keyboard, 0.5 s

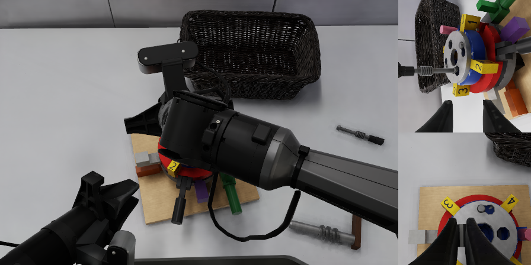R -31 479 311, -14 79 60, 97 0 23, 8. L -95 516 190, 54 48 69, -14 86 -49, 20. Camera 698, 1 87 50, 100 -1 0

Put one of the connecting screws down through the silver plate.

R> f1 x8
